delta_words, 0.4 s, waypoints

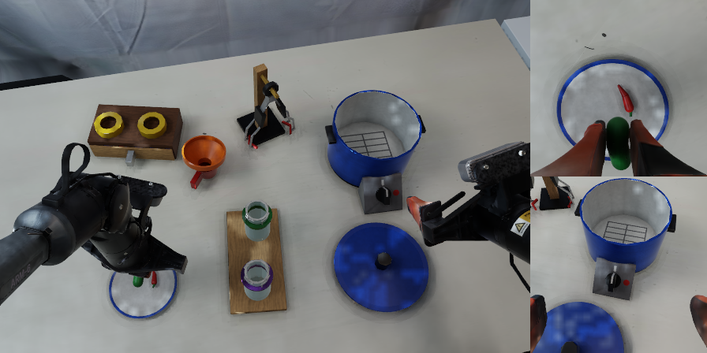R 247 547 304, -27 65 72, 94 1 34, 99. L -187 676 250, 0 100 3, 97 1 -25, 14. Camera 743, 0 86 52, 100 0 0

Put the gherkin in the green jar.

R right 0 tipaway 0 open 1 L right 77 up 36 away 43 tipaway 29 cw 9 tipright 9 close 4
